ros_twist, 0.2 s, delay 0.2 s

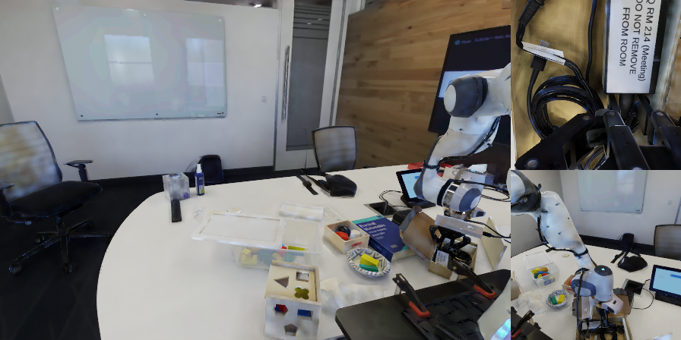R 406 -373 31, 1 0 -100, 83 56 1, 22. Camera -164 604 670, 90 -28 -35, -29 -96 2

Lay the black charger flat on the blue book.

twist: {linear: {x: 0.003, y: 0.000, z: 0.002}, angular: {x: 0.00, y: 0.00, z: 0.00}}
gripper: {position: 0.018}
